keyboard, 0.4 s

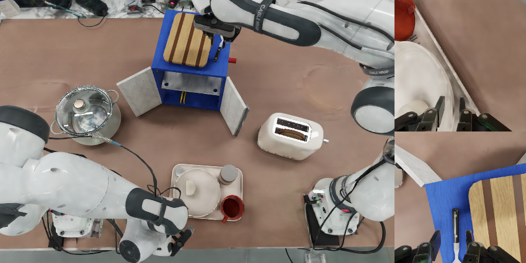R 72 671 586, 0 100 0, -95 0 32, 36. L -63 1009 30, 36 87 33, -56 48 -67, 22. Camera 1036, 0 94 35, 100 0 0

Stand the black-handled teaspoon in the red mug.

R> x1 L> a1 r2 x1
